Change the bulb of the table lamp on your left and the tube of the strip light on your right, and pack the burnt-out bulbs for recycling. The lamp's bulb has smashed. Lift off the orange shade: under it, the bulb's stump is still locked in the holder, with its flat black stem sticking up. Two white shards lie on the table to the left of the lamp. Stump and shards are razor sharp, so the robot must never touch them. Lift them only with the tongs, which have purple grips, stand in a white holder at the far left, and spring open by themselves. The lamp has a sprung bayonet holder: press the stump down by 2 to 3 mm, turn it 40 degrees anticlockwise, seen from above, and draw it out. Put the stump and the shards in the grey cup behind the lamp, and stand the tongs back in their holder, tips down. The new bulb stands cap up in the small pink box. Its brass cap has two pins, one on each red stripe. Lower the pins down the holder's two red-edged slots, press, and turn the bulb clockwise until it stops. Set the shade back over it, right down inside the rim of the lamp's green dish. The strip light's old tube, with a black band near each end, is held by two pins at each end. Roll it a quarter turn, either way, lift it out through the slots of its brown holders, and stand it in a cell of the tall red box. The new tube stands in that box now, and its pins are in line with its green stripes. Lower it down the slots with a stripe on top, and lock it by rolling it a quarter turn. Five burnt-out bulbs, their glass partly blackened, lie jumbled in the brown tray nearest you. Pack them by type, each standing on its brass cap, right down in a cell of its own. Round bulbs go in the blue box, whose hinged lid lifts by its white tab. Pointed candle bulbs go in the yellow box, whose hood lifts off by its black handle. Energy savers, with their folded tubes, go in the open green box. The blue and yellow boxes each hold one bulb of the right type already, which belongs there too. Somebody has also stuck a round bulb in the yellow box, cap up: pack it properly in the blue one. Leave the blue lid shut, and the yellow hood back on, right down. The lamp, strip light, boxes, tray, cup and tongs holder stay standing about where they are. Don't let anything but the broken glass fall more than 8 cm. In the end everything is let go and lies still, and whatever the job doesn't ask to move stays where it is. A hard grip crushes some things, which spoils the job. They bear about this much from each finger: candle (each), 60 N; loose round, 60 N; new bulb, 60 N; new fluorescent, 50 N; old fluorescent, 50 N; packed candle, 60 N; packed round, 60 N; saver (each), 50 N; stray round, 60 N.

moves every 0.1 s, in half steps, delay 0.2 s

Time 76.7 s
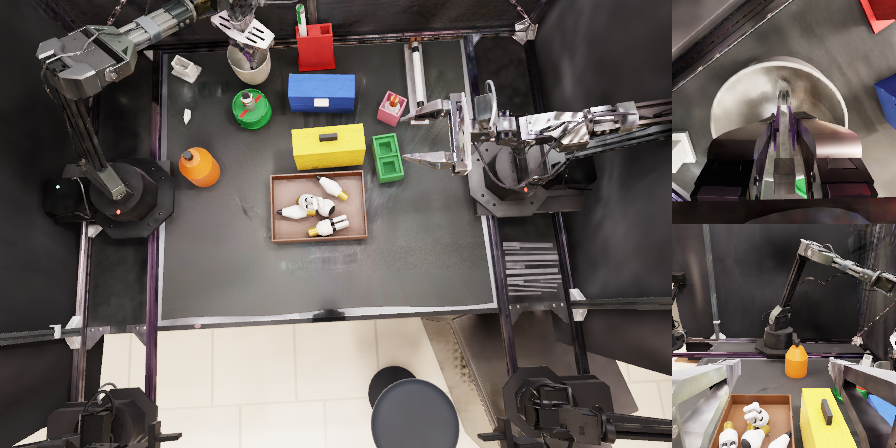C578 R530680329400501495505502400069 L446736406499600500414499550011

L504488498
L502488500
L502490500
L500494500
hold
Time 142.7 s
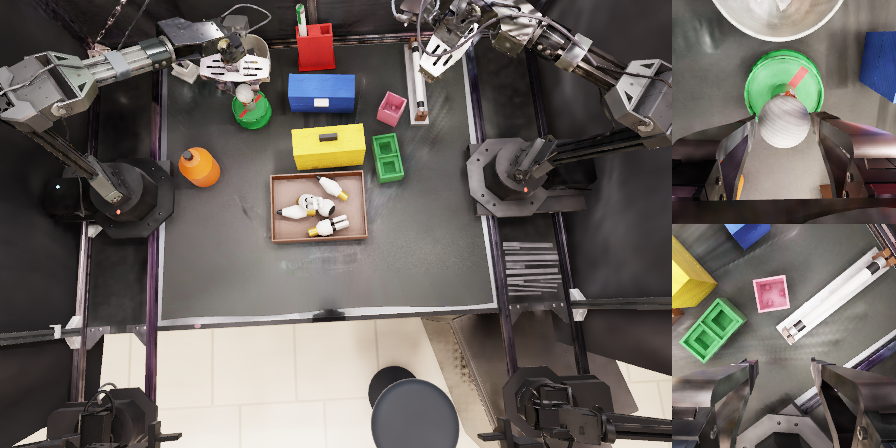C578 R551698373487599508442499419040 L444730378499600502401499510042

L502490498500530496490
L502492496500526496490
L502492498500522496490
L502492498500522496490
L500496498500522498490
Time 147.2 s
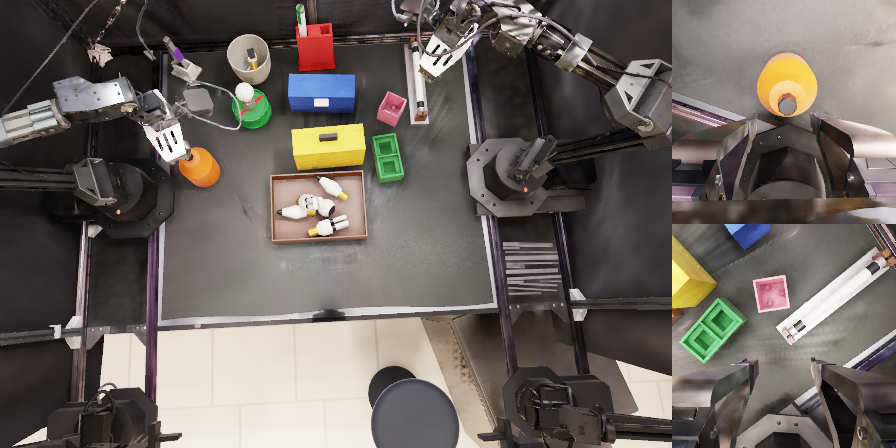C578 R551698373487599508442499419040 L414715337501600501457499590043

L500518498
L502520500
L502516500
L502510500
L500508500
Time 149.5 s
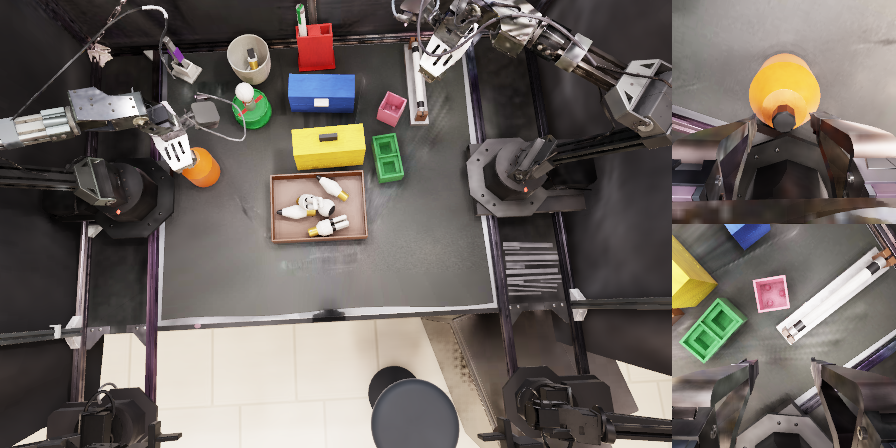C578 R551698373487599508442499419040 L414725337500600501458499591043

L496516500
L496510500
L496504500
L496504500
L496504500
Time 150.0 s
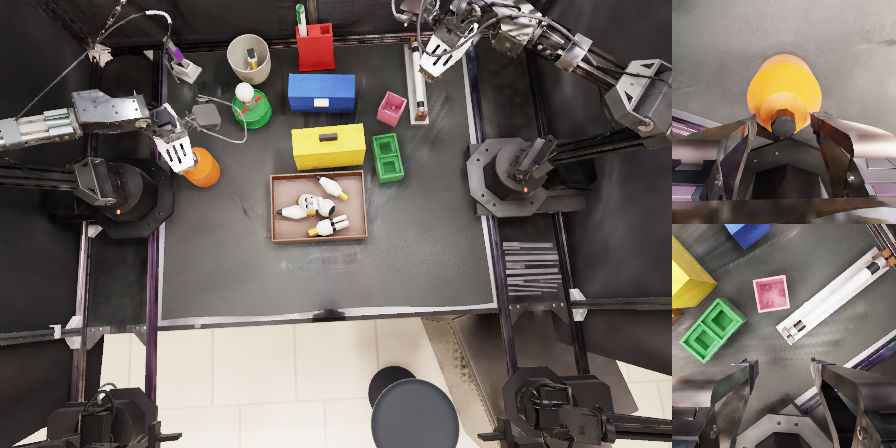C578 R551698373487599508442499419040 L414727337500600501458499591043

L496504500498502500460
L498502502498502500460
L498500502500500500472
L500500502500500500481
L500500500500500500481
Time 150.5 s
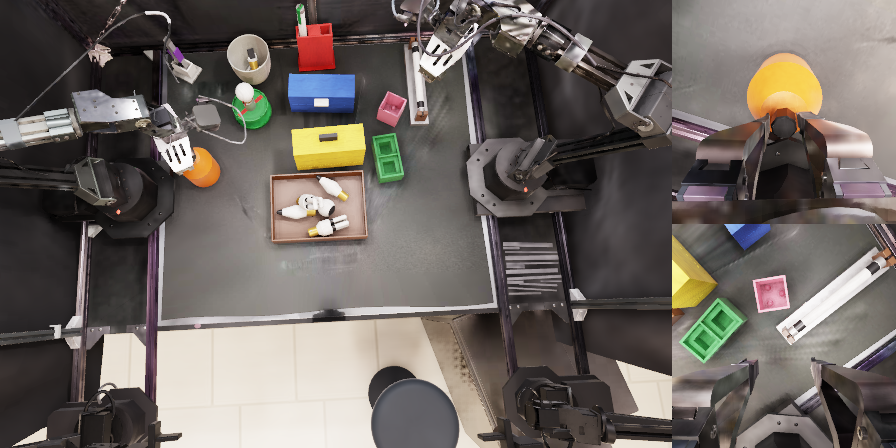C578 R551698373487599508442499419040 L414727337500600501459499591020

L500500500500500500481
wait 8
L506468505502498496490
L509436509503498492490
L520412520503494494490
L527406530500492498490
L535394541500488498490
L538382547500486498490
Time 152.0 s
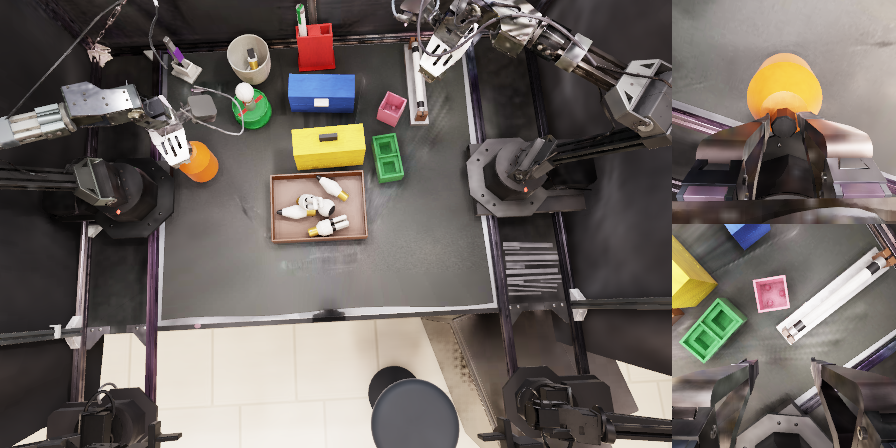C578 R551698373487599508442499419040 L415718339501600501457499590020

L545382560502486498490
L550388567502486498490
L554420571502486496490
L554448571502488496490
L550466567502490496490
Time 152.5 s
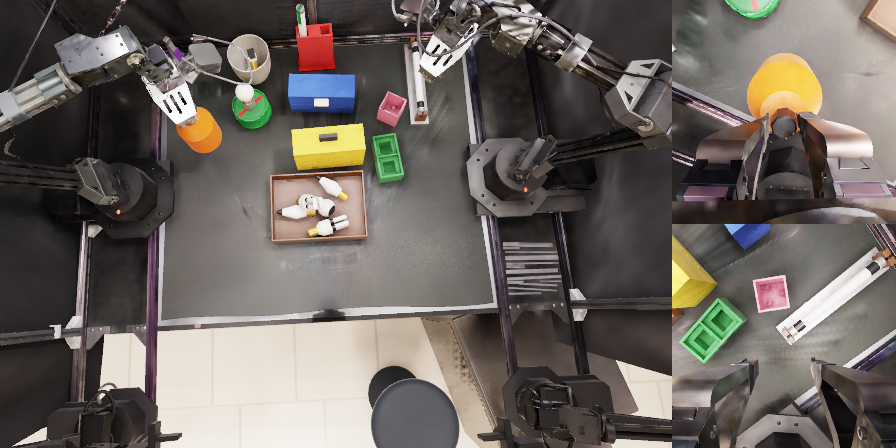C578 R551698373487599508442499419040 L425695352499600501446499584020

L553472565502492496490
L552474567502492496490
L554476569502492496490
L536480545502496496490
L536474545502496496490
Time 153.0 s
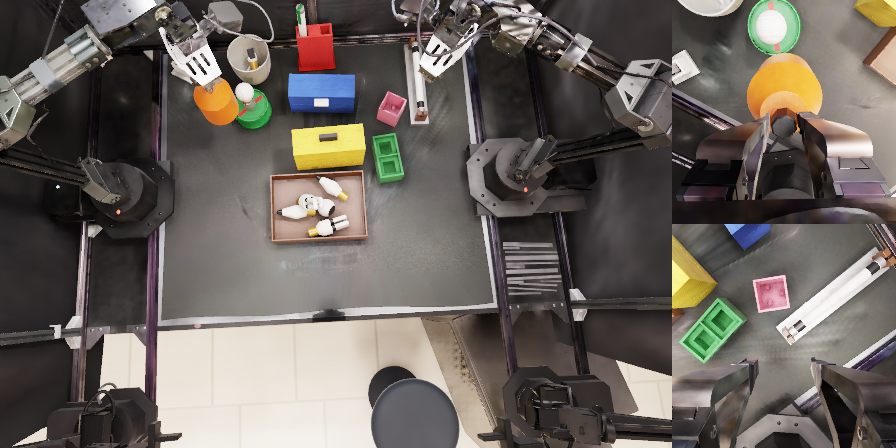C578 R551698373487599508442499419040 L435692367499600501439499579020

L544466552503494494490
L534470543503496494490
L525480532502496496490
L524486526502498496490
L515512515505498494490
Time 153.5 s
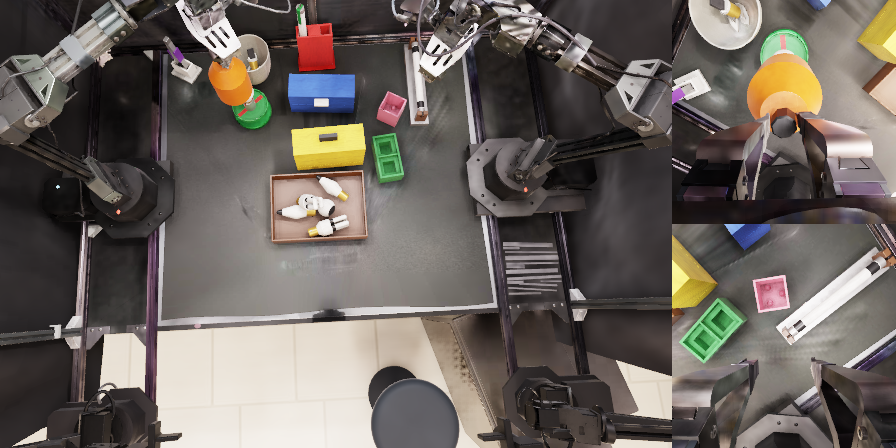C578 R551698373487599508442499419040 L442690376498600500436499577020

L506532505505498494490
L500554498
L500554498
L502538500
L500530500502500496490
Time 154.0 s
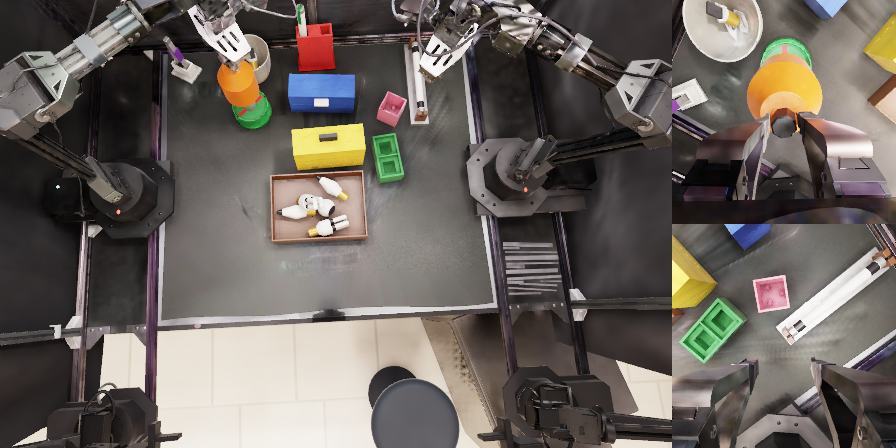C578 R551698373487599508442499419040 L444701378499600500436499576020

L502524498
L502522498
L502518498
L502512498
L502510498
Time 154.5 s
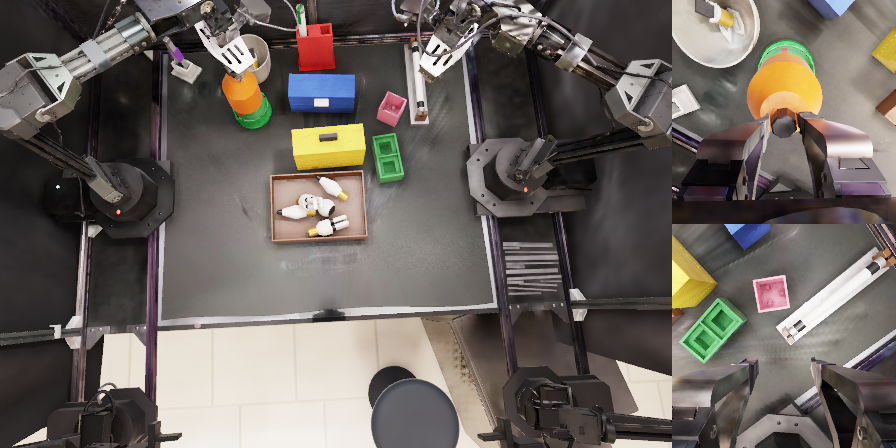C578 R551698373487599508442499419040 L443709378499600500435499576020

L502508498
L502508498
L504506498
L504506498
hold
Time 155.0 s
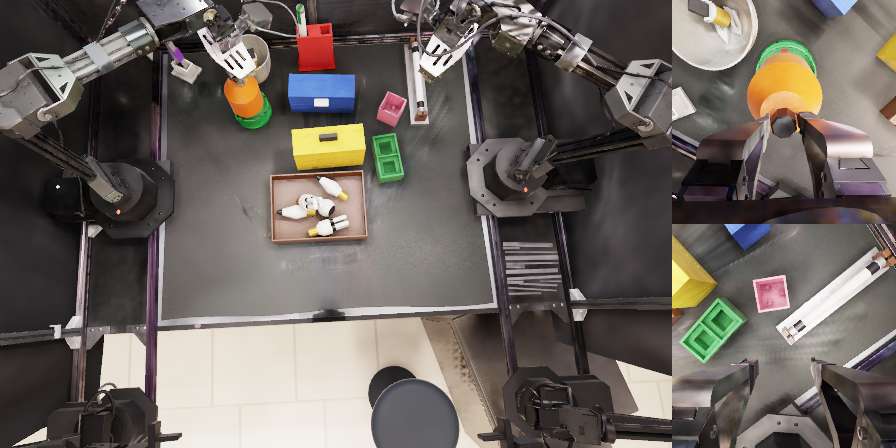C578 R551698373487599508442499419040 L443713378499600500435499576020

L502494498
L502492498
L502492498
L502492498
L502490498
L502490498
L502490498
L502490498
L502492500
L502492500
L502494500
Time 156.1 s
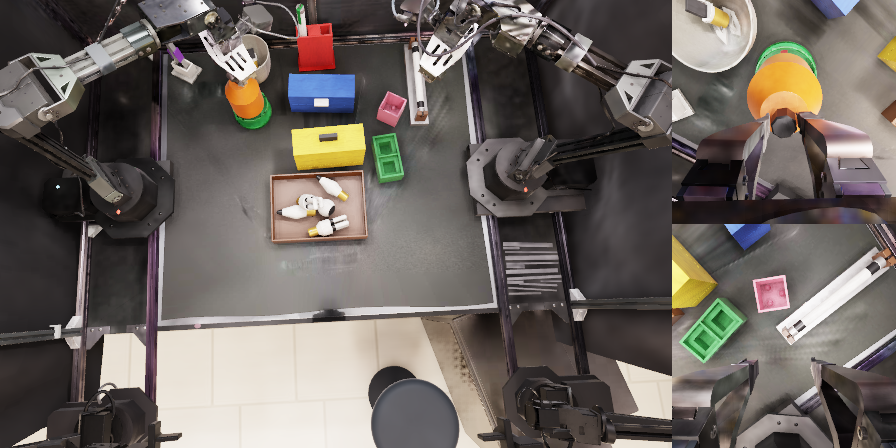C578 R551698373487599508442499419040 L444713378500600501435499576020

hold
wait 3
L502506500
L502512500
L502512498
L500512498
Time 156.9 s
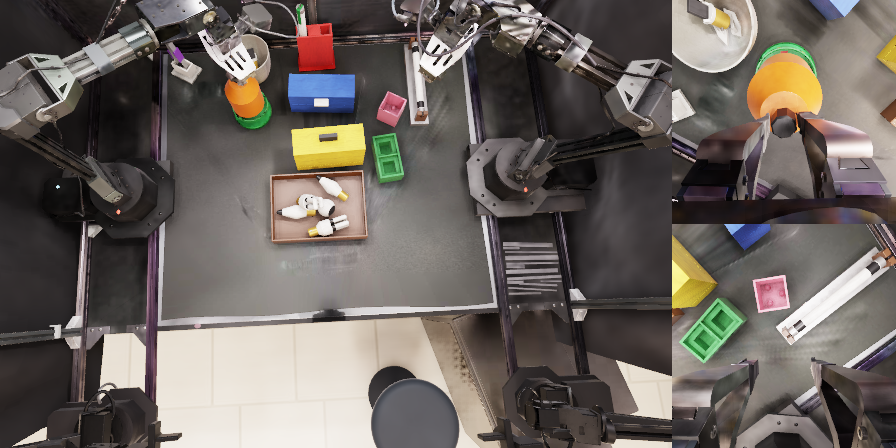C578 R551698373487599508442499419040 L444713379501600502435499576020

L498510496
L500512496
L500516496
L500518498
L500520498
L500522498
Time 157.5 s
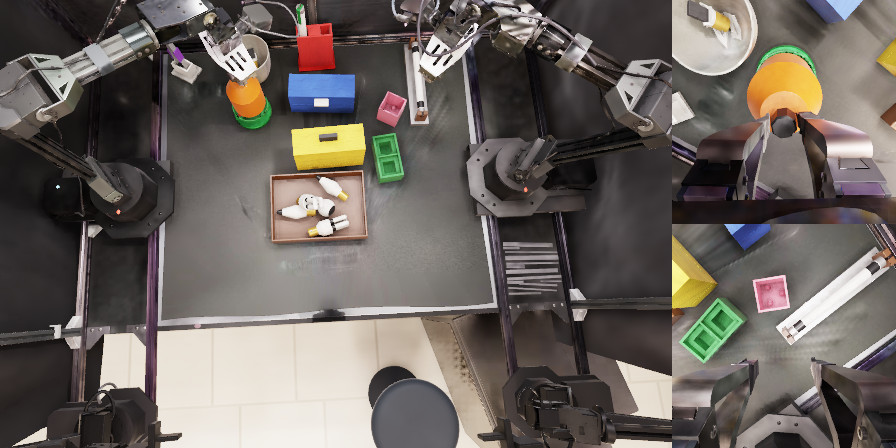C578 R551698373487599508442499419040 L444714379501600502435499576020

L500524498
L500522498
L498520496495500506490
L500518496495500506490
L498518496495500506490
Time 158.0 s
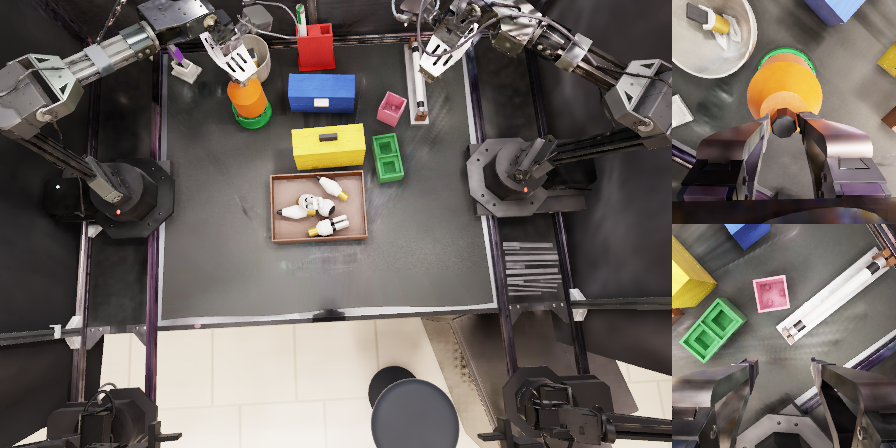C578 R551698373487599508442499419040 L444715379502600502435499576020

L500516498
L502514498
L502510498
L502504498
hold
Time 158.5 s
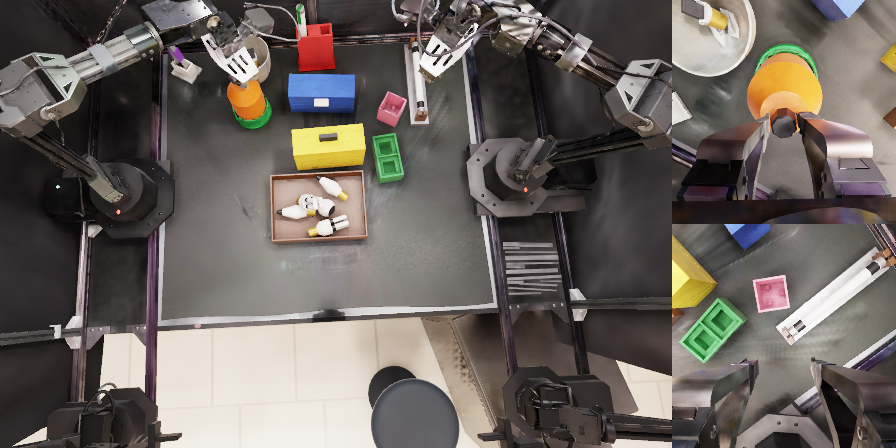C578 R551698373487599508442499419040 L444717379499600501435499576020

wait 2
R505524514489512509500 L500500502500500498523
R507544531479522516500 L500500500500500498523
R514556543474528520500 L502470500502500496518
R514558543474528520500 L500440500504500496500
R509546531481522516500 L500432502506502495500
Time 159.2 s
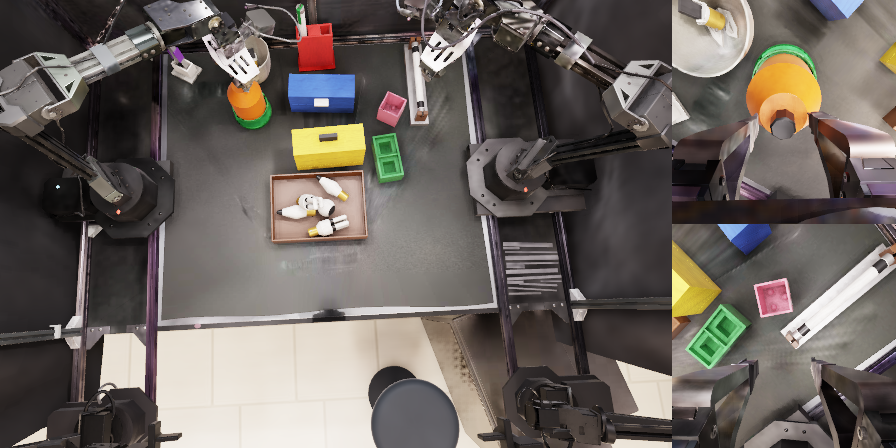C578 R552703378480598501435488425040 L444717378499600500435499576042

R507546533479524516500 L491444483505506494500
R509552539476526520500 L481458466503508494500
R512554545474528520500 L471466445503514494500
R512550545476528520500 L462476430503520494500
R507540535481522516500 L466480433503518494500
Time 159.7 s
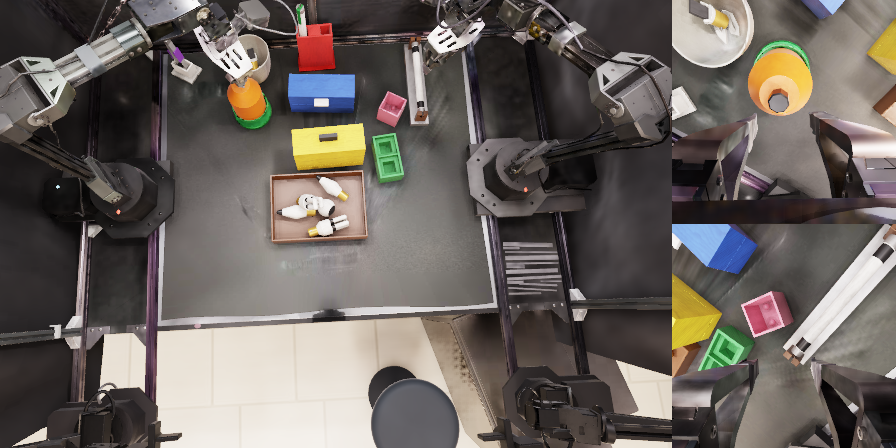C578 R554713386466594491426468441040 L442707374502600502438500578042

R507538531481522514500 L466482433503518494500
R507538531481520516500 L464486431503520494500
R509538533483522517500 L462484428503520494500
R509536537483522517500 L460486426502520496500
R509534541483522517500 L458486426502522496500
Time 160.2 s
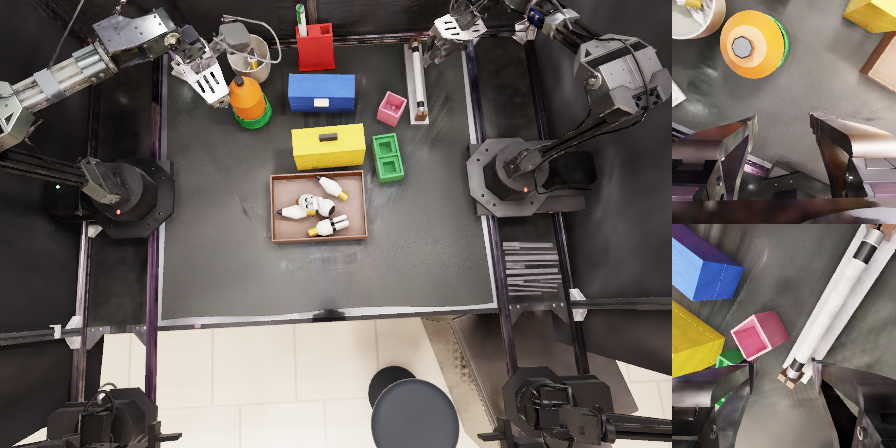C578 R556721395454587485423452458040 L436702359508600504450501587042

R506530543485522517500 L460488428500522496500
R506530545485522517500 L458488428502522496500
R506528547486522519500 L458490428502520496500
R508528547486522519500 L460492430502520498500
R508524543488520517500 L462496432502520500500
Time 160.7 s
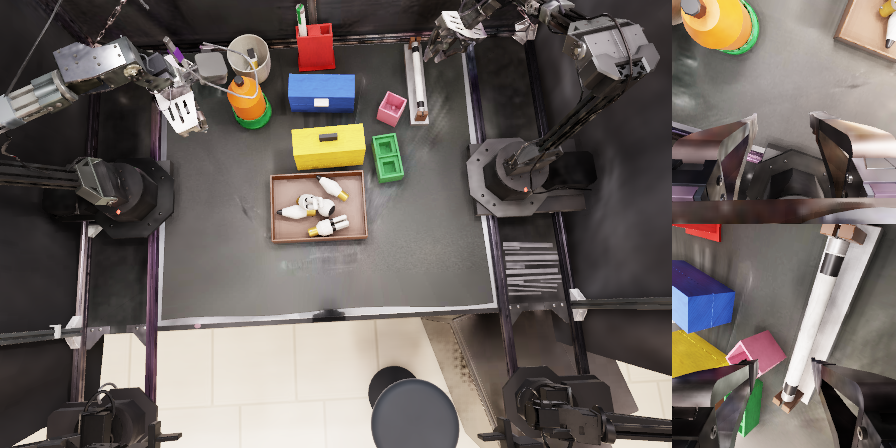C578 R557730402442579482424439477040 L428696343514599504465501594042

R507520537491516513500 L465498439502518500500
R503514532493514511500 L470500447500516502500
R502510528495510510500 L474504458500512504500
R502502520497506508500 L482508476500506504500
R500504520497508508500 L491510491
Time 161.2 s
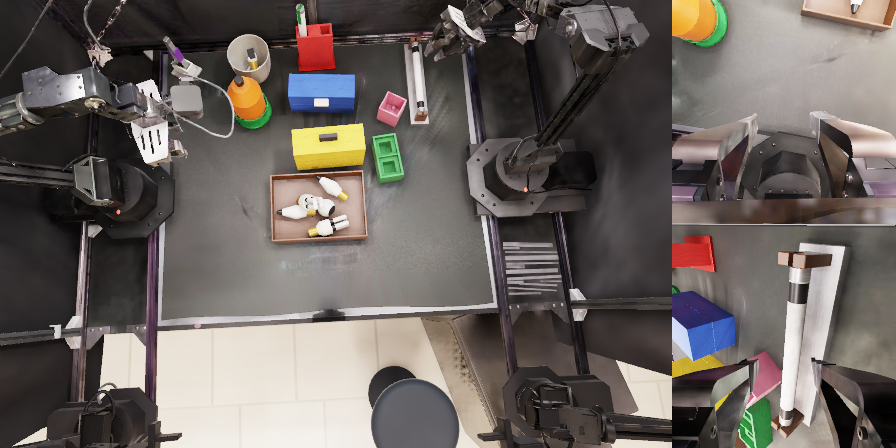C578 R559736408434573482427432492040 L422693330517599504478500597042

R498508520497508510500 L494512499
R498512522495508508500 L496512502
R500504518499506506500 L496512502
R499502512 L498512502
R495502508 L500510502
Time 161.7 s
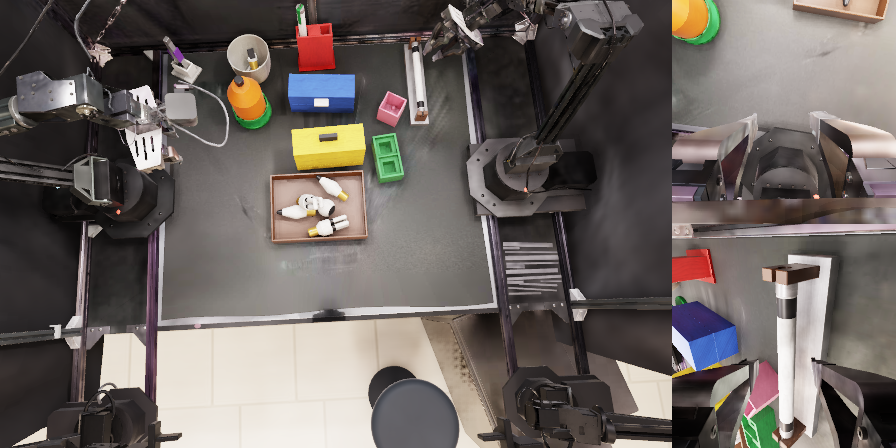C578 R559739410431570482429429497040 L421693328517599503479500598042

R494506503502500502500 L500508500
R492508499 L500504502
R490508497
R492502497
R492498495
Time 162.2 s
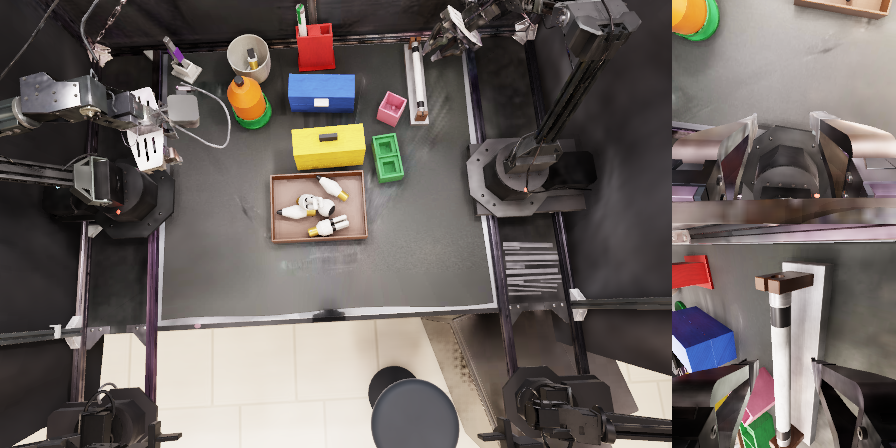C578 R558741412430570483430429497040 L421695328515599503479500598042

R494498495
R494498495
R494498495
R494496495
R496498496
R498498496
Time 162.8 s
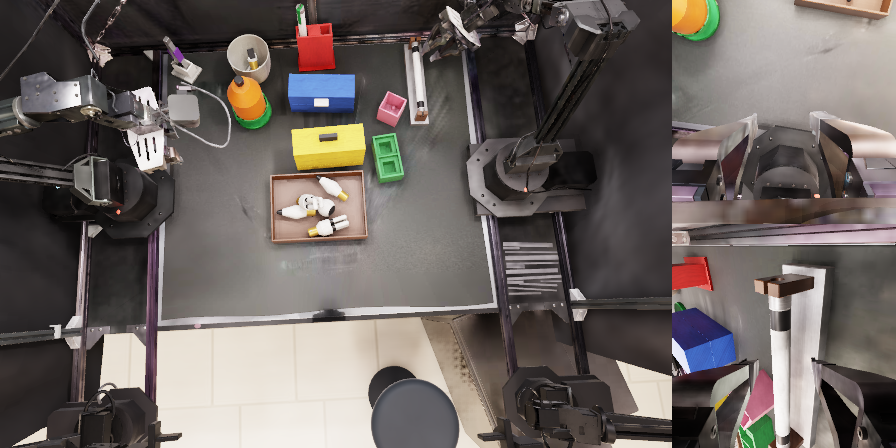C578 R558741412430569483430429497040 L421695329515599503478500598042

hold
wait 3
R490508497
R482514494500500498500
R483516492
R484518495
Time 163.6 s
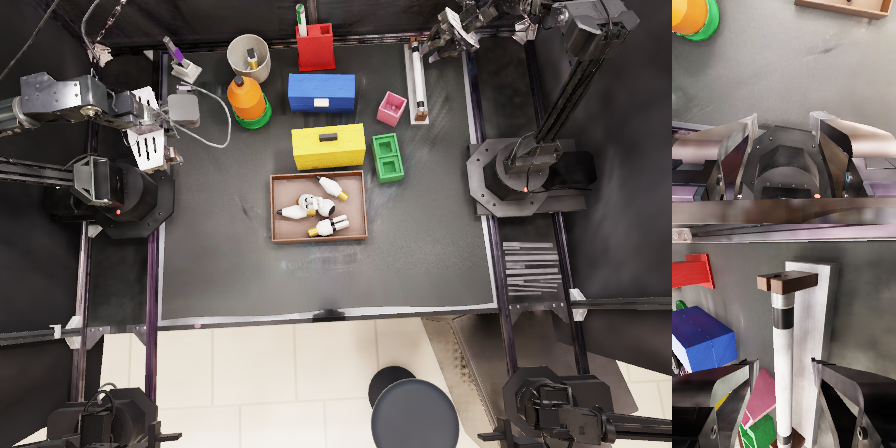C578 R556742411430569483430428497040 L421695329515599503479500598042

R488518495
R488518497
R488518495
R488518497
R490518497
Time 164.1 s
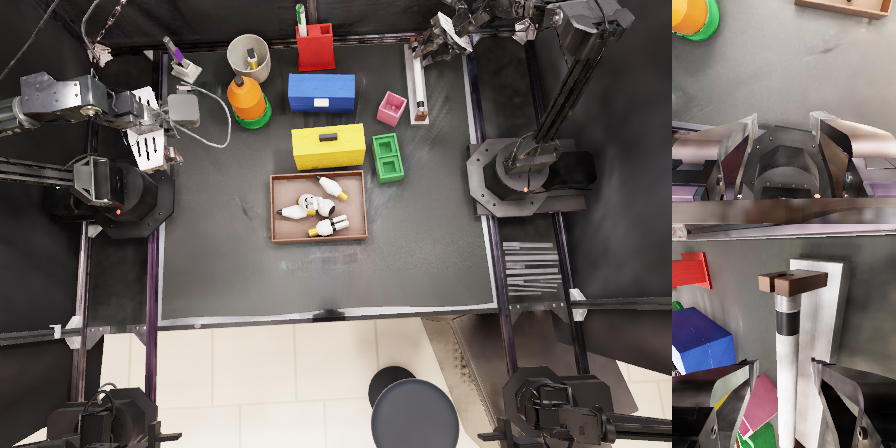C578 R553744410430570483430429496040 L421695329515599503479500598042

R494514497
R498510498
R500508498
R500506500
R500506500
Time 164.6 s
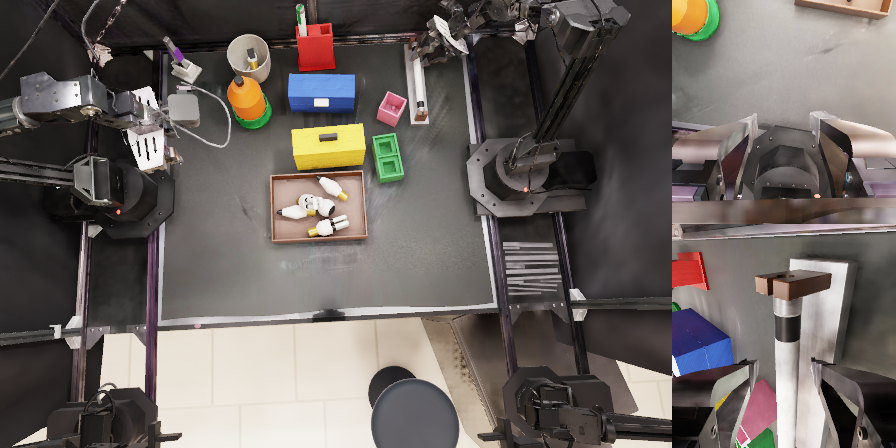C578 R551746409430570483430429496040 L421695329515599503479500598042

R500506500498500500460
R500504500500500500460
R500502500500500500475
R500500500500500500484
R500500500500500500484
R500500500500500500484
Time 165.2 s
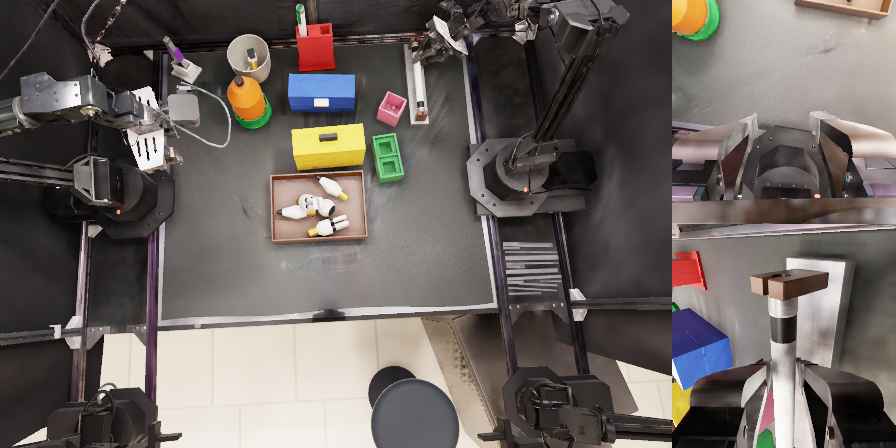C578 R551747409430570483430429497017 L421695329515599503479500598042

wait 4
R501494506505498492490
R503486512508496483490
R503484512510496479490
R503484512510498479490
R503484512510498479490
R503484514510498479490
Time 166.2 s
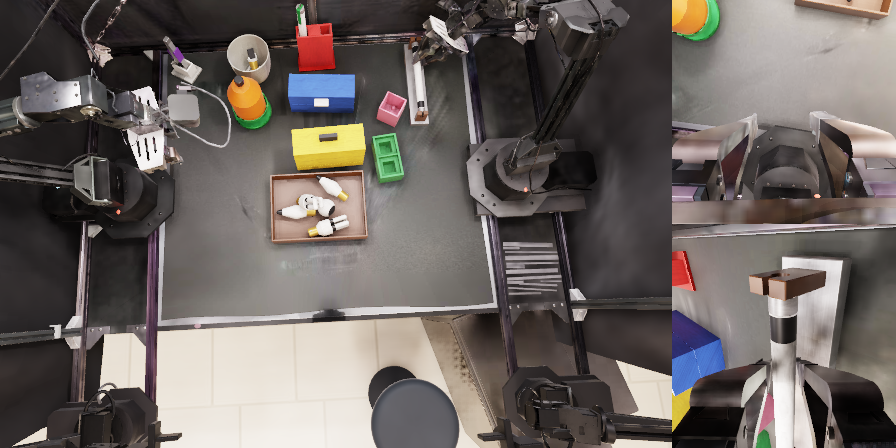C578 R552747409438577483423437497018 L421695329515599503479500598042

R503484516510498475490
R503484516511498471490
R503484516511498467490
R505484516511498465490
R505486516511498465490
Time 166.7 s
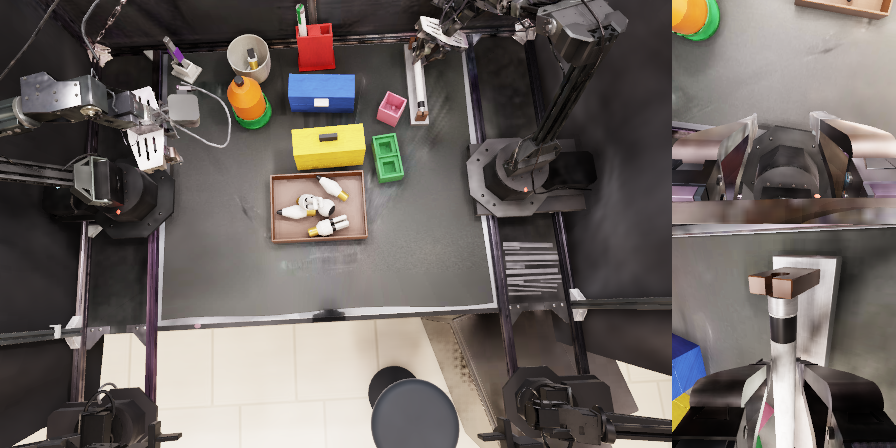C578 R552747409455588484411454496018 L421695329515599503479500598042

R505490514509498465490
R505492514507498464490
R505494514507498464490
R503494514507498464490
R505492516507498464490
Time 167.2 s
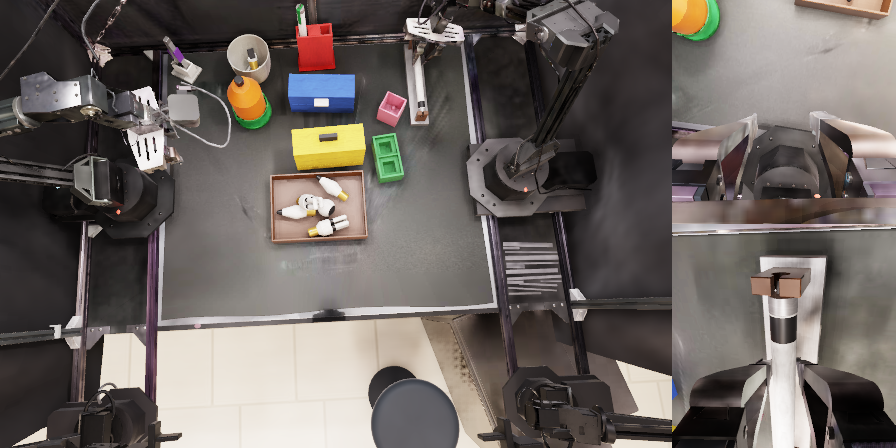C578 R553747409478596485403477496018 L421695329515599503479500598042

R503492514507498464490
R503492514507498464490
R503490516507498464490
R503490516507498464490
R503490516509498465490
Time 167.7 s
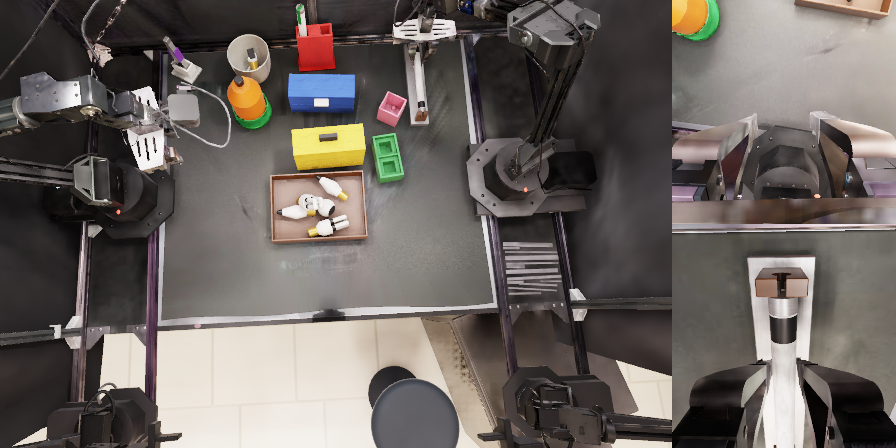C578 R554747409507599486400506495018 L421695329515599503479500598042

R503490516509498465490
R503490514507500464490
R503490516507500464490
R503490516509500465490
R501490516509500465490
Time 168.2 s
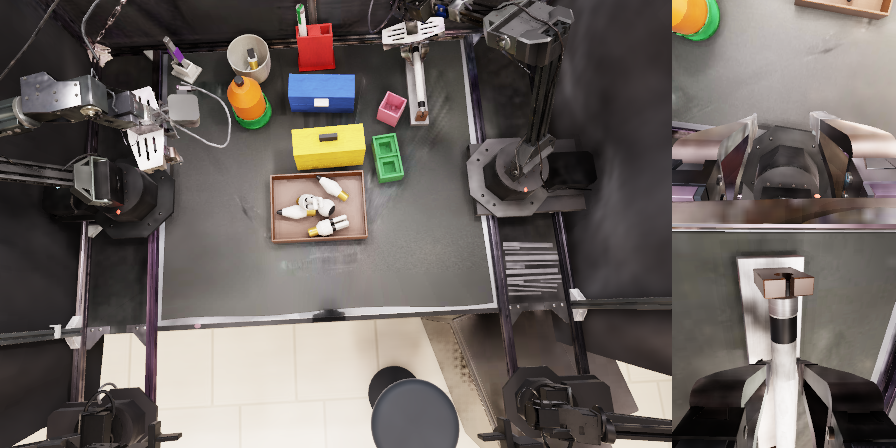C578 R554747409533594487406532495018 L421695329515599503479500598042

R501490514509500465490
R501490514509500467490
R501490514508500473490
R501490514508500477490
R501490514508500477490
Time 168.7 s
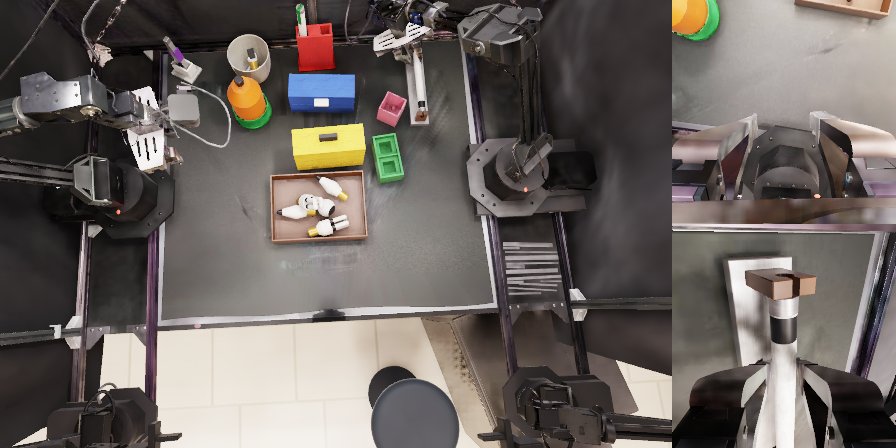C578 R554746409555583489417555495018 L421695329515599503479500598042

R501490514508500479490
R501492508506502478490
R502496502504502480490
R502496502503502486490
R502498502503502492490
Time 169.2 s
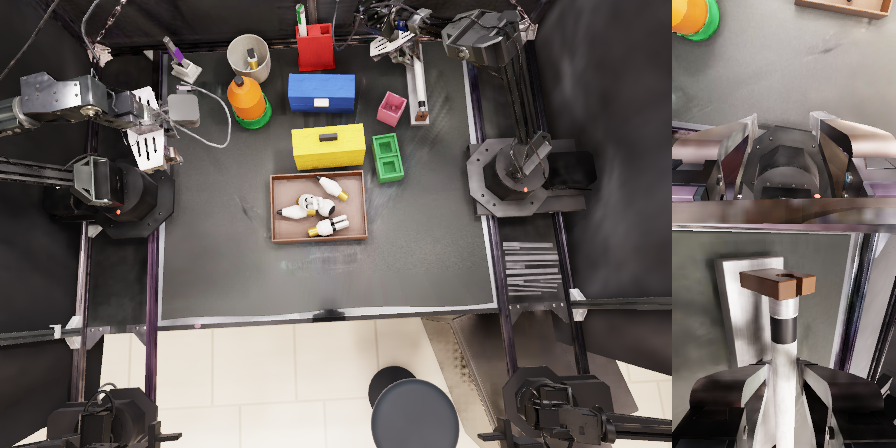C578 R555746409568573490427568495018 L421695329515599503479500598042

R502496504
R502496504
R502498504
R500498504
R502498504
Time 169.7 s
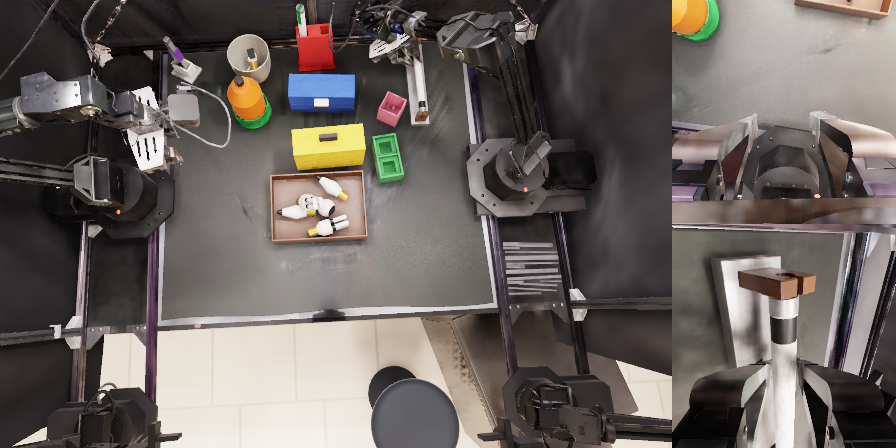C578 R555746409570571490429570495018 L421695329515599503479500598042

R500498504
R500496504
R500498504
hold
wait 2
R500498504
